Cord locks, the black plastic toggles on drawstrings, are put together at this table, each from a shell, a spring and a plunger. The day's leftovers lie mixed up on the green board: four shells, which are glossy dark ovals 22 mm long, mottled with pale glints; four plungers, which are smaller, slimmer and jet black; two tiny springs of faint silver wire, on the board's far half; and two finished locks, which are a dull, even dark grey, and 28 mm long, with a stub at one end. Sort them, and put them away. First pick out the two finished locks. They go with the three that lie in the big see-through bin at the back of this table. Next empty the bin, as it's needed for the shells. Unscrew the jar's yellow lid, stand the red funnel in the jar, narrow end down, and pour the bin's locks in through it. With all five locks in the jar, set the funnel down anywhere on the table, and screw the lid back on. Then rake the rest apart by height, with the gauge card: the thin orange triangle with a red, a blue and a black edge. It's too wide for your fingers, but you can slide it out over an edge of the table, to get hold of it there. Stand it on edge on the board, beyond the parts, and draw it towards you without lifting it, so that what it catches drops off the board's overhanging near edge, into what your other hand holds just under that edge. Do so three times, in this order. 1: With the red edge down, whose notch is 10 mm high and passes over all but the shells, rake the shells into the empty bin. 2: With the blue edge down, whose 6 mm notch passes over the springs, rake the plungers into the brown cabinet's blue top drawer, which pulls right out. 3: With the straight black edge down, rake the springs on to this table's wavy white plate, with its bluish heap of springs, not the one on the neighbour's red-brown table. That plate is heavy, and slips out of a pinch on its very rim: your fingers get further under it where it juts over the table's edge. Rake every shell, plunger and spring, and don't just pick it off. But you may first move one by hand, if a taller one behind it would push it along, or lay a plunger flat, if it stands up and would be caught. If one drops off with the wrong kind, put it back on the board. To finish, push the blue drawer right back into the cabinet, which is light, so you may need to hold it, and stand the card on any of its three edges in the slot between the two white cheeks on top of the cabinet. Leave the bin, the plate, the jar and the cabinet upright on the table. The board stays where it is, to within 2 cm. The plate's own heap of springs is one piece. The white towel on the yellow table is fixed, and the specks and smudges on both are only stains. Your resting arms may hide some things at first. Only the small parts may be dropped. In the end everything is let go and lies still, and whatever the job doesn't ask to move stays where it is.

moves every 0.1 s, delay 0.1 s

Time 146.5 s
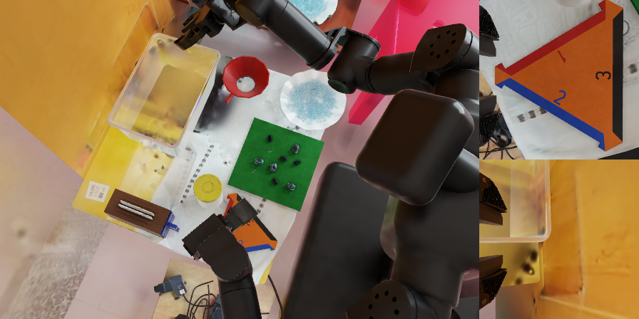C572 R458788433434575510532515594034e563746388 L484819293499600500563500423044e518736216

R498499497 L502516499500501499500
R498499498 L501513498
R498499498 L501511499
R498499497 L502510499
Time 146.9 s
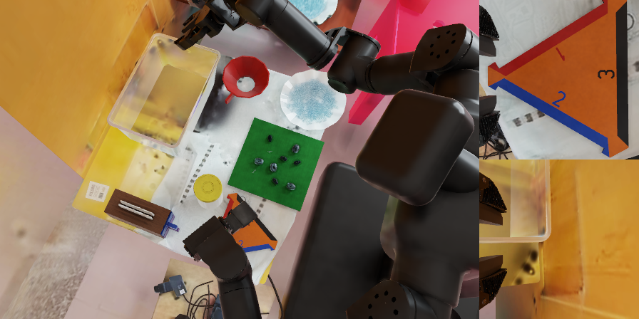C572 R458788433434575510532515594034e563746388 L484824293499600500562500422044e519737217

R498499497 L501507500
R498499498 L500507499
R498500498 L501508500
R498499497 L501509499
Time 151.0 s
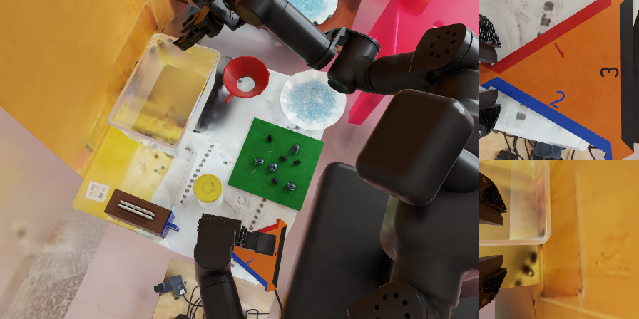C572 R458788433434574510531516594034e563746387 L494828297500600500476500403030e511731222

L512498513501519501490
L513498512501517501490
L511498510500515501490
L511498510501513500490
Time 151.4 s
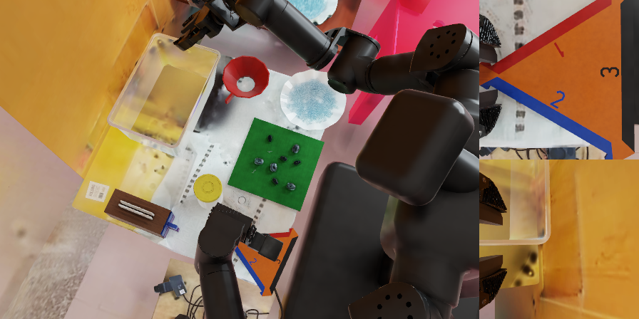C572 R458788433434574510531516594034e563746387 L499829301500600500452500412030e509731227

L508499508501510500490
L505499506500507500490
L505499505500507500490
L505500505500507500490
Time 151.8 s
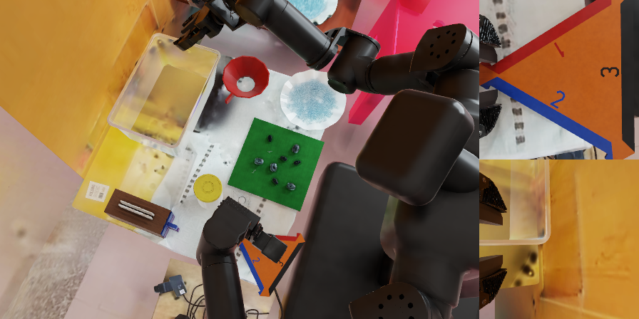C572 R458788433434574510531516594034e563746387 L503829303500600500441500419030e508731230

L505500505501507501490
L506500505501506500490
L505500502500503500516
L502500501500501500516
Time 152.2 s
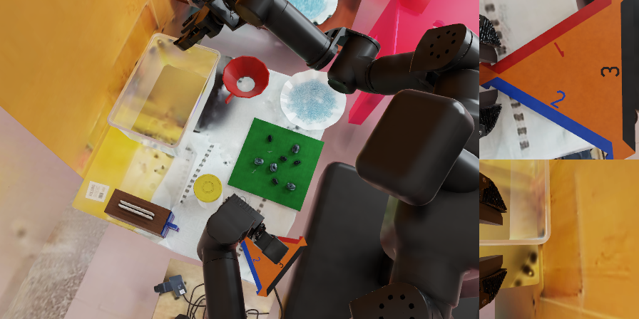C572 R458788433434574510531516594034e563746387 L504829304500600501435500424030e507731231

L501500501500501500514
L499498502500501500506
L499498502
L498498502
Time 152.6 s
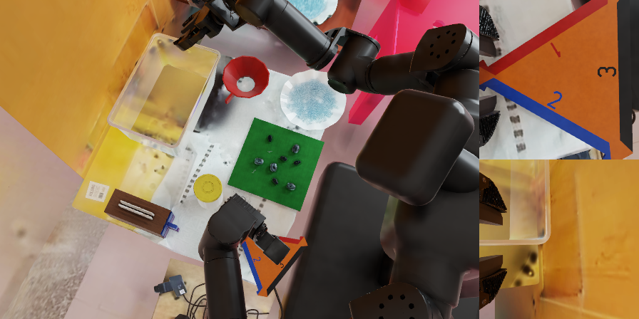C572 R458788433434574510531516594034e563746387 L505829304500600500434500425044e507731232

L498499502
L498498502
L499499502
L499499502
L499499501
hold
hold
L499499501
L499499501
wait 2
L500489501
L500480501
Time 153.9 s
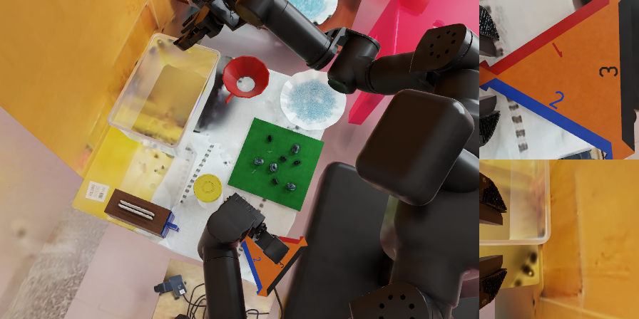C572 R458788433434574510531516594034e563746387 L505828304500600500434500425044e507731231

L503479497506496501500
L508483493510492501500
L515492487513490501500
L518496488515490501500
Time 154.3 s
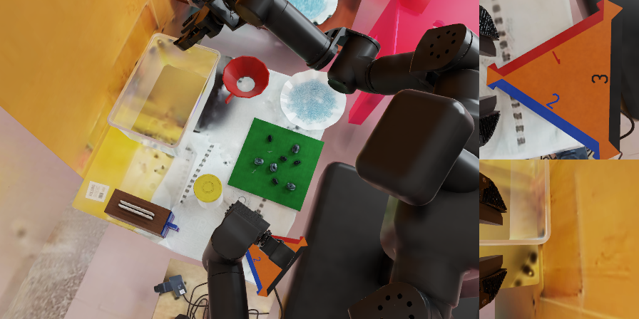C572 R458788433434574510531516594034e563746387 L507821303498599510439507421044e510728221

L519499484515489501500
L518499485515489501500
L519499484515489500500
L519499484515489500500
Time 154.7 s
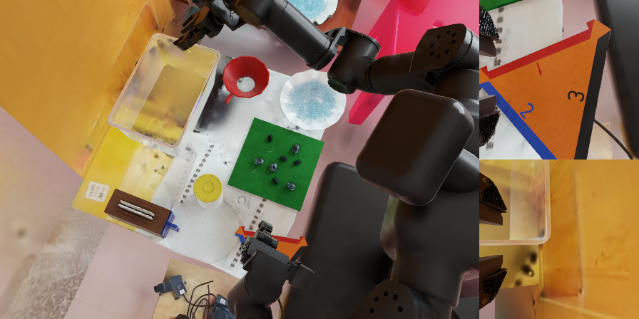C572 R458788433434574510531516594034e563746387 L513820299493594533452525416044e522725201

L519499483514488501500
L521500483514489501500
L524501483514489500500
L523501482514489499500
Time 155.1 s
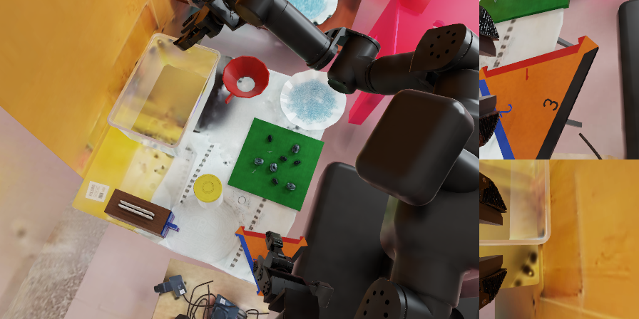C572 R458788433434574510531516594034e563746387 L519818295483584552465544417044e534718188

L523501483514489499500
L522501482514489500500
L522502482514489500500
L522503481514489499500
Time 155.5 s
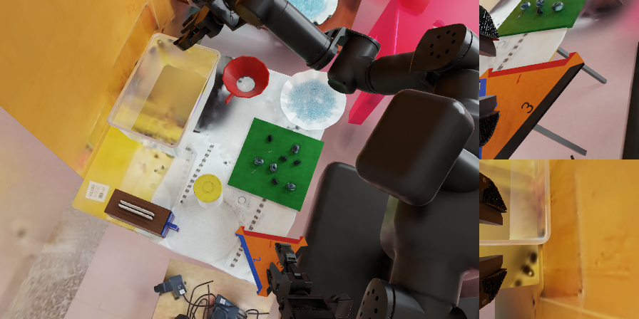C572 R458788433434574510531516594034e563746387 L525816290472569566477562425044e542714183

L522503482514489499500
L522503483514489500500
L523503483514489500500
L523503483514489499500
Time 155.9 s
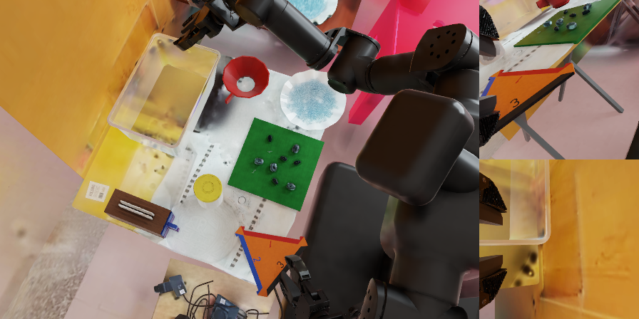C572 R458788433434574510531516594034e563746387 L532815284459552575486578439044e548718183

L521502484514489499500
L520502484514489500500
L517505487514489500495
L513508490513488500495
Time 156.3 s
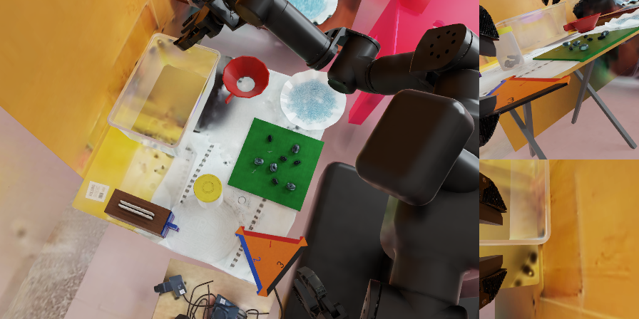C572 R458788433434574510531516594034e563746387 L539814278447534578494590457043e556727185

L504513495514488501500
L500518499515489500500
L496519501513489500491
L495517502510491501491
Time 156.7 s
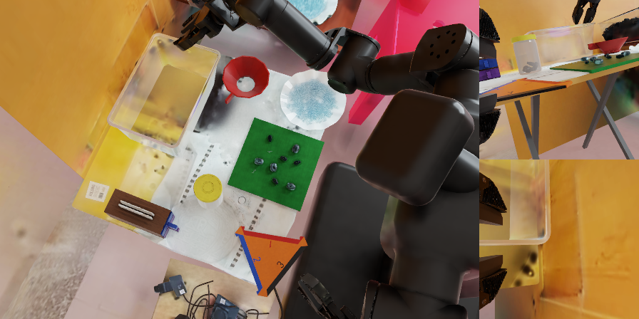C572 R458788433434574510531516594034e563746387 L540819277434516574499597477039e564737191

L496514502509493501493
L497509500505496500500
L498507500503496500500
L498507500504496501500
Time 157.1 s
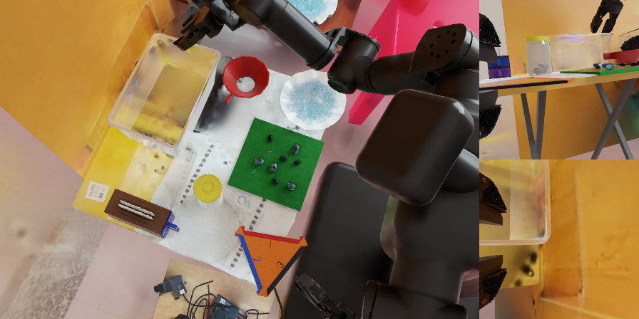C572 R458788433434574510531516594034e563746387 L539823278428508569499599488031e569744198

L499508502505496500500
L498508501505496500500
L498508501505496500500
L498507500504496500500
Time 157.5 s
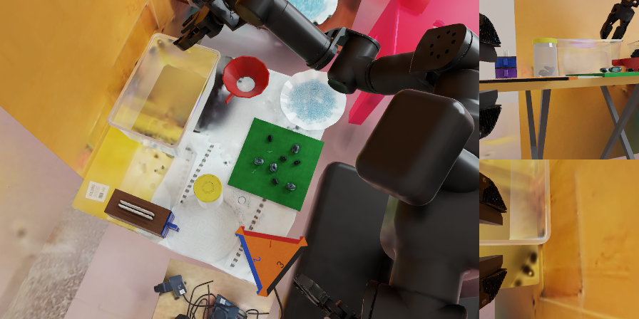C572 R458788433434574510531516594034e563746387 L538825278424502565499600496031e572748202

L498504500502498500500
Le507501502
Le506500500
L501501499
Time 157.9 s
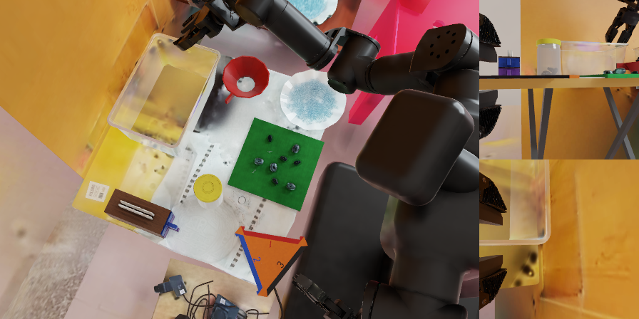C572 R458788433434574510531516594034e563746387 L537826278423500564499600499031e574750205

hold
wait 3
R499510499 L493501507
R499520497 L486501514
R501525496 L483499516
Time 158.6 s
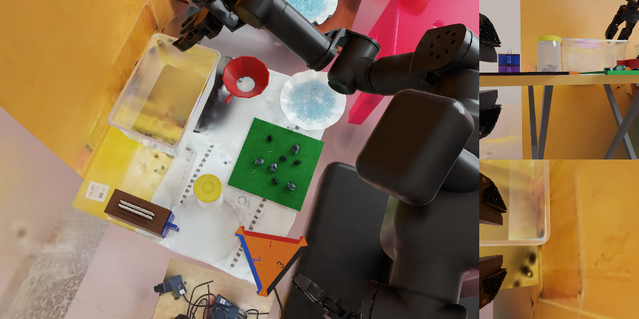C572 R457790432434574509531515594034e563746387 L536827280423501564500600498031e574750205

R501521498 L486498512
R500516500 L489499509
R501509501e505500506 L494499506e504501502
R501507501e506500508 L495499505e505501502
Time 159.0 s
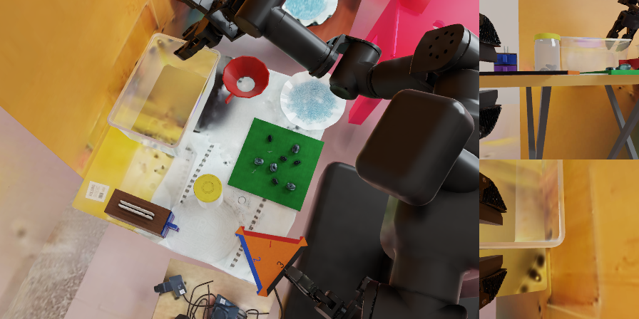C572 R457798430434574509531516594034e565748385 L531827284423501564499600498031e572751207

R502508503 L495500503
R501509499 L494500504
R500508499 L494499505
R499508499 L494498505
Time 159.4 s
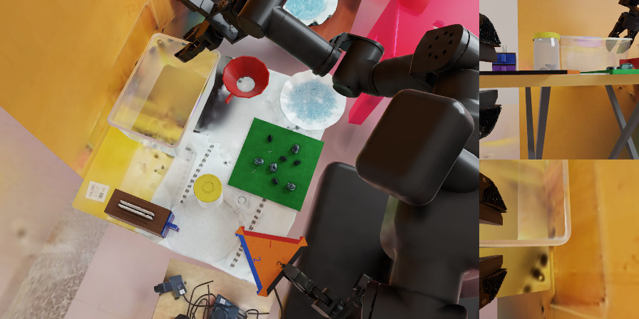C572 R457801431434574509531516594034e566748387 L530827285423501564499600498031e573751207

R500508499e505499507 L494499505
R501506499e506499508 L496499504
R503503504501500499466 L497499503500499500469
R500501501500500500466 L499499501500499500469
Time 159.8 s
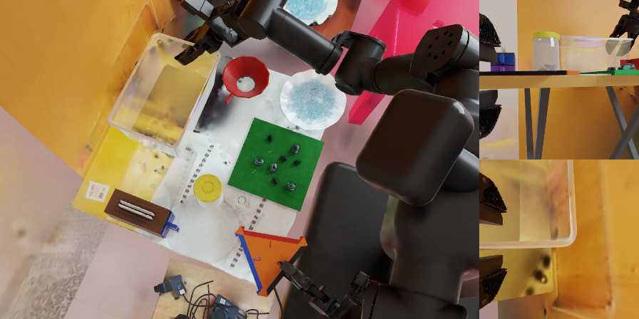C572 R457803430434574509531516594029e568748388 L528827287423501564499600498027e572752207

R500500501500500500475 L499499501501500500478
R500499502500500500494
R500499502500500500494
R500500501500500500494
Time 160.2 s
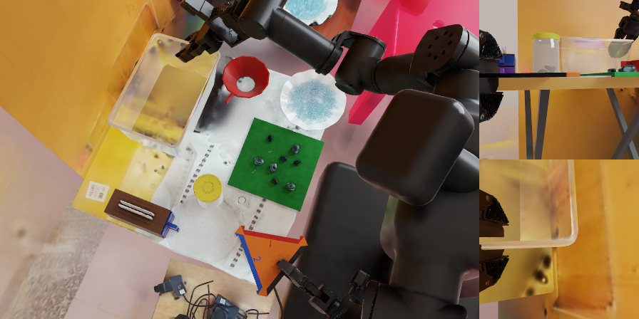C572 R457804430434574509531516594007e568748388 L528827287423500563499600499004e572752207

R501500501
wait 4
R500475501 L498484493499500501497
R499451500 L495468487498501501497
R493442502501500502495 L495469491496504504497
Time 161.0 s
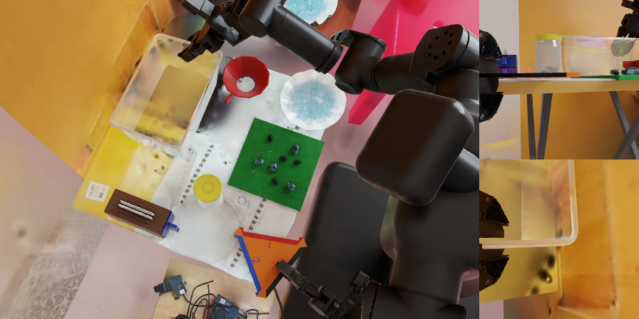C572 R459800429436576508531516594005e567748389 L527823285423501563499600497004e571750205

R492448502501500503495 L496479498495507506497
R496457501500500502495 L497484501494508506497
R496468501e496491510 L496488500496505504497
R505470503e504495512 L496489501496505504497
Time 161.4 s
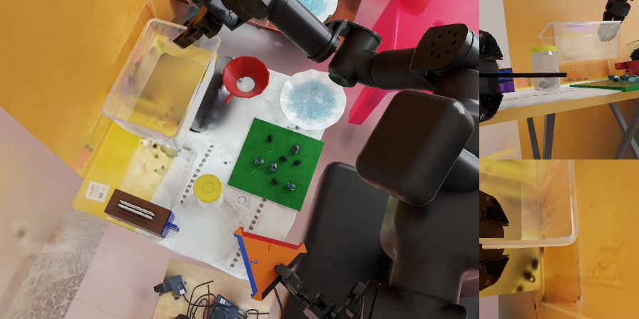C572 R457783429435575508531516594005e564744392 L525817283428502569493599489004e567743197

R519472504501499501495 L496488502494507506497
R521469503 L495486501493508507497
R530481507501498500495e535493533 L496487502494508506497
R537492508e539499525 L496487502494507506497
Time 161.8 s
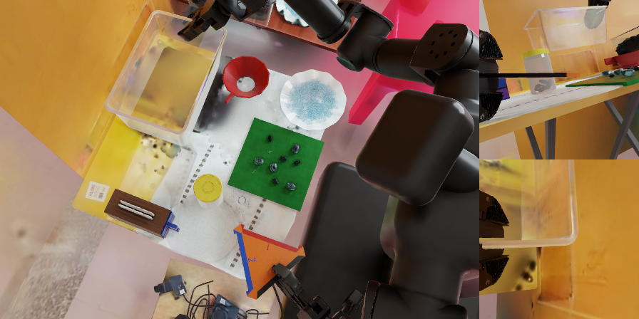C572 R464773428434575506528517594005e571741401 L523814283435505575485597480004e563739193

R538499508502499500495 L495487502494507506497
R524499503 L497489502497505504497
R523497502500498501495 L497490501497505504497
R530497502500497501495e536498513 L497489502495507505497
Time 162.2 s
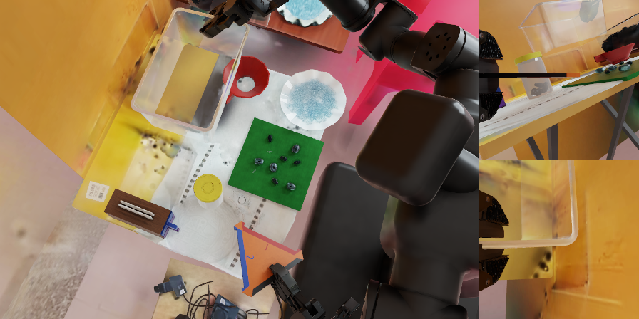C572 R477773430434575505526516595005e584742408 L522811283441508580477594474004e558734190

R536498505501498501495e543496514 L495487501494508507497
R524499504 L496489502496505505497
R524499503500499501495 L497490502496505504497
R529497501500497501495e541489511 L498488502495507505497
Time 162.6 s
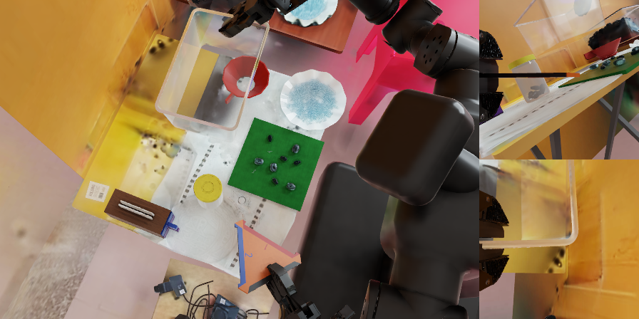C572 R489773430434575503522516596005e598740412 L520808283447511584469590468004e555730187

R535498504501497501495e548483513 L495487501494507506497
R525499504 L497490502496505504497
R525500501500499500495 L498490503497506504497
R529497500499498501495e540482504 L498489503495507505497
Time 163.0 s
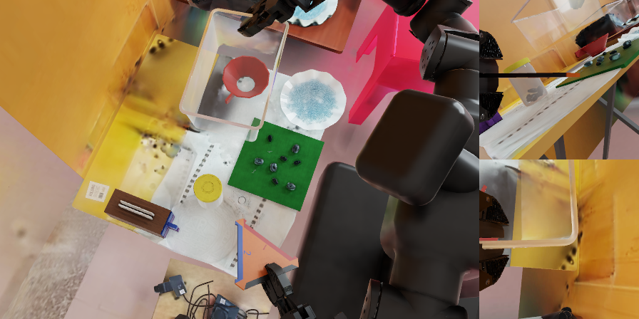C572 R502773431434575501519516597005e613736415 L519805282453516587462585464004e551724185

R535497503500497501495e547476504 L495487502494507506497
R526499504 L497489503497505504497
R526500501501499500495 L497490504497506505497
R529498500501498501495e534487492 L498490506496507506497
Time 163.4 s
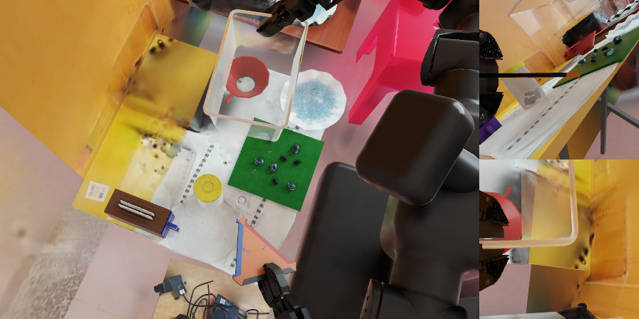C572 R514774431434575498515516597005e628730415 L518803282460520589454580461004e548719183

R535499501500498501495e539484490 L495488506495508507497
R525499502 L496490506497506505497
R525499499501499500495 L495489508497505505497
R529498496 L497490511496507506497
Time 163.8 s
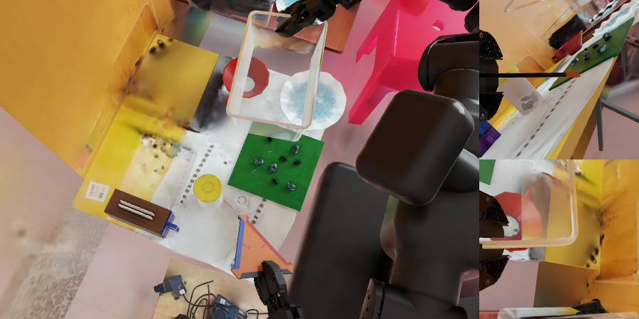C572 R526774431434575496513516598005e640726411 L517801284466525591445573460004e546715182

R535500495500499501495 L496488512497508507497
R523499497 L496490509498506505497
R523499494 L497491511498506506497
R527499490 L497491515498508507497
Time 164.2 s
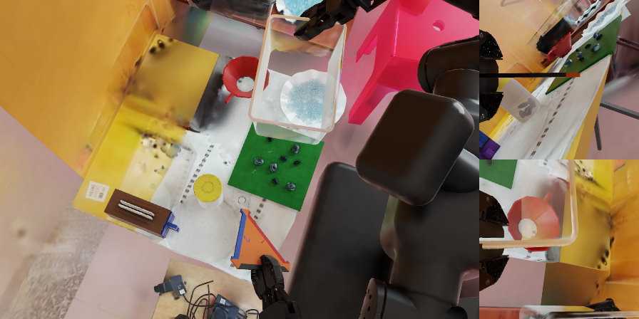C572 R538775429434575495511516598005e651725403 L516799287473528592437567461004e544712181

R533502487 L496490518498509507497
R522500492 L496491513498506506497
R522500490 L497491515499506506497
R526500486 L499492519499508507497
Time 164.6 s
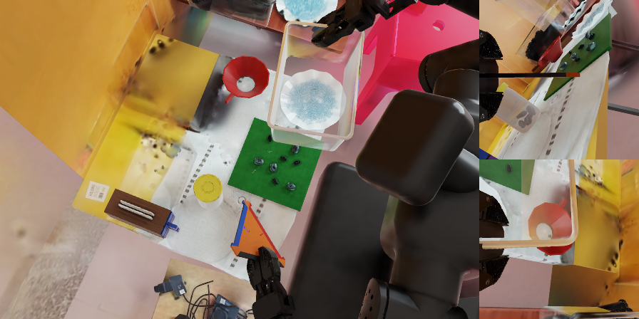C572 R549776425434575495511516598005e660722393 L515798292479530593428560465004e542711182

R531503481500501500495 L497491523499509508497
R520501487 L498492518499506505497
R520502487 L498492519500506506497
R525502485501501501495 L499493524500508507497
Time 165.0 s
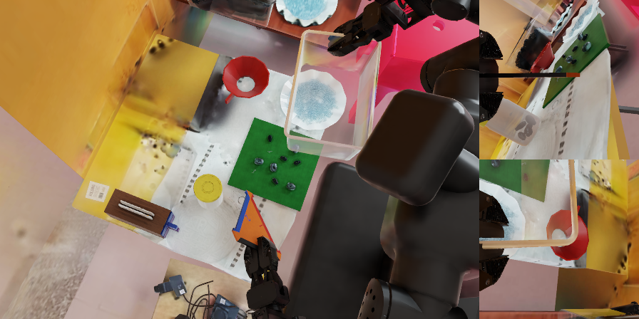C572 R559777419433575496512516598005e669717380 L514797298486532594420553470004e541713183

R531504480 L497492527500509508497
R520502485 L497493519500506506497
R520502485499501500495 L498493520500506506497
R525502483e511467469 L500494524500509507497
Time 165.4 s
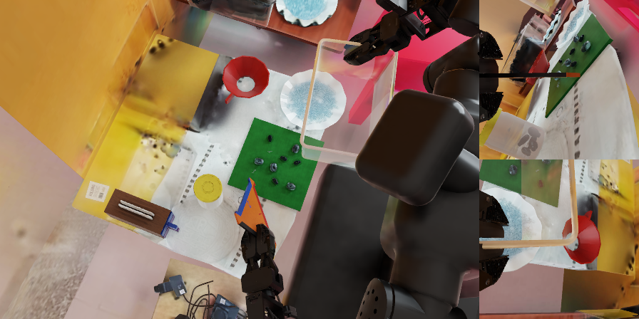C572 R569778413433574498514515598005e675710366 L513796306493534594414545477004e538716185

R531505479499502500495e510458467 L498491529500510508497
R523505484 L497493520500506506497
R522504484 L497493520501506506497
R524502482e501465477 L500494524500508506497
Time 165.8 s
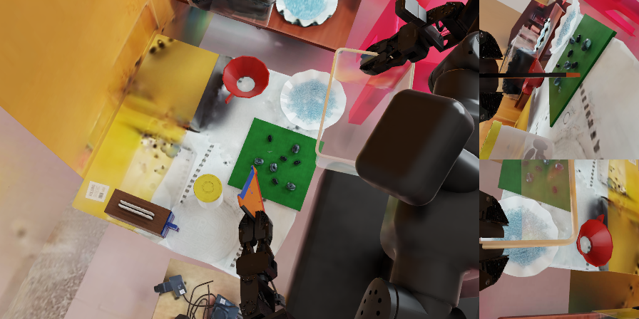C572 R580780407433574499515515598005e678697354 L513795314500535594409538486004e535720189

R530505479499502500495e499457477 L498493527500509507497
R524505485 L498493519500507506497
R520511484 L498494520500507506497
R519515481500502500495e497480491 L499495524499509507497
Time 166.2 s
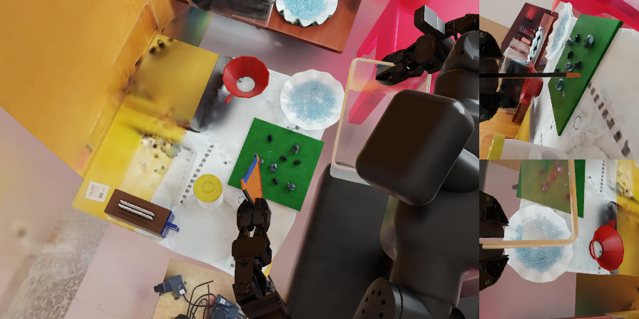C572 R590782401433575499516515597005e677685346 L512795322507537593405531495004e532725193

R522519477499503500495e497477494 L498492529500510508497
R515512483 L497493518501506506497
R503518487498502500495 L497494517500506506497
R495526487e503507517 L499496521499508507497
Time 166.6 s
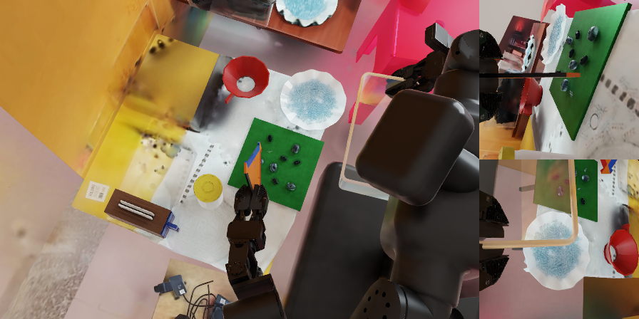C572 R597788394434575501519515597005e677680344 L511794330513539591403523504004e527728199

R493532483499502501495e504509523 L499493528500509507497
R496522486 L500495519500506505497
R496522487499502501495 L499496518500507505497
R492527488e502516518 L500497522499509507497
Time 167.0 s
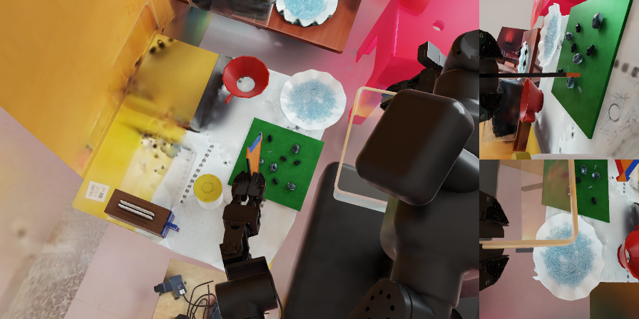C572 R596799389434575502521516597005e678684350 L510793338519542589402515514004e523731206

R491532484499502501495e502519525 L499494527499509508497
R494522487 L500495519500506505497
R494522487 L500497518500507505497
R492527488500502501495e499522515 L500500521499509507497
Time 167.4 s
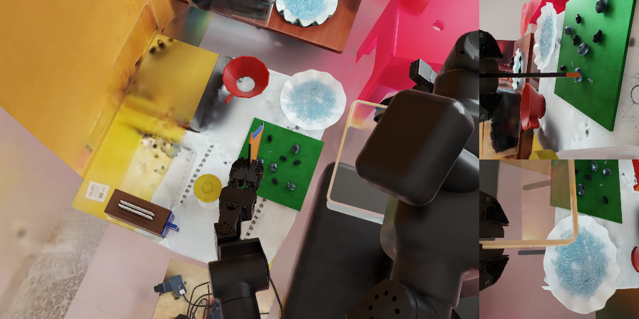C572 R594810384434575503522516596005e678691356 L510793346524546586403508523004e518733214

R491532485e498526518 L499498526499509508497
R493522487 L500498518500506505497
R493522488500501501495 L501508511500504503497
R492527488501502501495 L501519508500504503497
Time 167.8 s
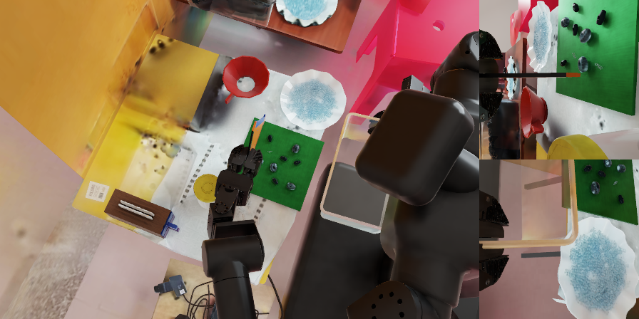C572 R592821379434575504524516596005e677700360 L509794353528549583405500532004e514735222

R491532484e493530507 L502523508500504502497
R492522489499502501495e495520513 L502515506
R492522488 L503512502
R492528486500502501495 L503510501
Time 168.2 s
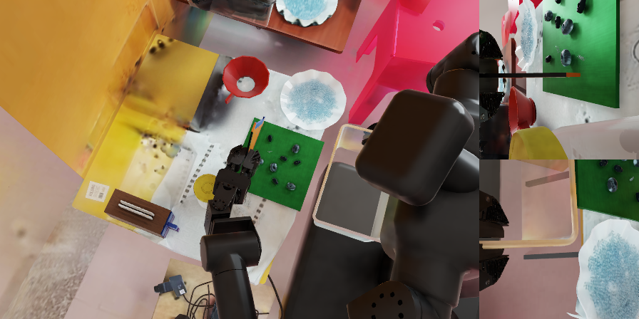C572 R590832375434575506526516595005e675709361 L508801356530550581406499535004e514737227

R492532485 L504513500
R493522489e492521505 L504508501
R487518494500501501495e491520511 L503507501
R482518495 L503507501
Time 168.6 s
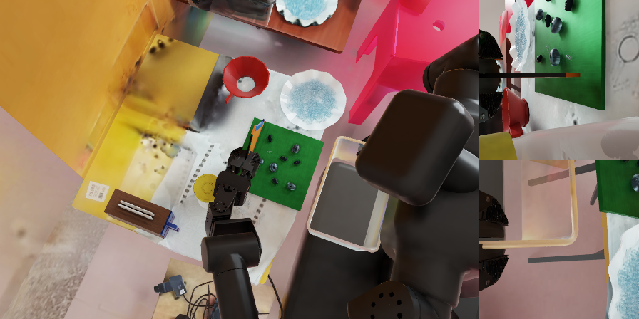C572 R589843370435575508528515595005e672719359 L508806356530550581406499535004e515739228

R481517494499501501495 L503508501
R488512497 L504505501
R488504501e495509510 L503502501
R486500503e496506514 L503501500
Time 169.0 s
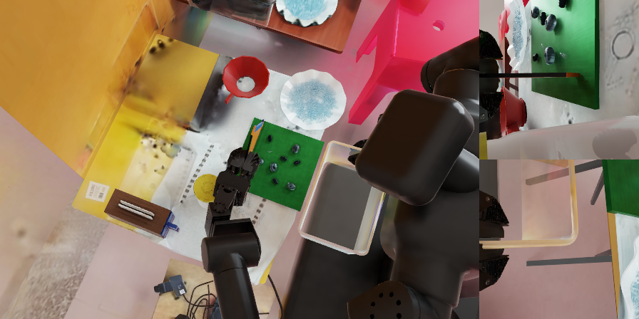C572 R584849369435575508530516594005e669725360 L508808356530549582406498535004e516740229

R485499503 L503501499
R486498501 L503501499
R489498502 L503501500
R489498503 L504501500
